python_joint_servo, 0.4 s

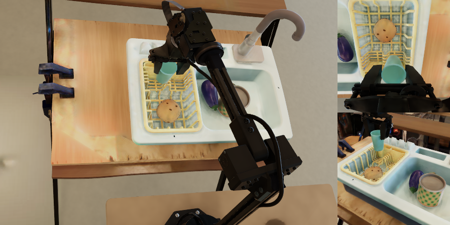R joints 9 10 -6 -2 84 11, 351 42 154, -1 0 -100, 5 100 0, 40. Camera 11 253 757, 35 -29 -89, -15 -96 25
arm.servo_j([0.153, 0.179, -0.109, -0.031, 1.464, 0.193])
arm.gripper.move(0.040)

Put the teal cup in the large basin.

arm.servo_j([-0.174, 0.193, -0.143, -0.025, 1.472, -0.113])
arm.gripper.move(0.000)
